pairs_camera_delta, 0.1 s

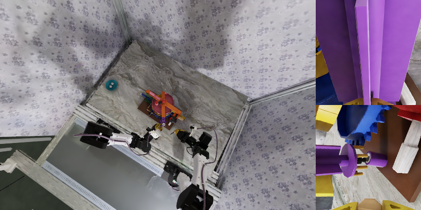R 135 177 823, -70 -50 52, 52 15 84, 15. L 16 139 823, 69 -64 33, 68 73 -1, 3. Camera 942, 0 -23 -97

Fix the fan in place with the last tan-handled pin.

R: position x=+0 y=+0 z=+0 grip=-15 | L: position x=+0 y=-3 z=-3 rotation rx=-0.6 ry=+2.7 rz=-1.1 grip=-3
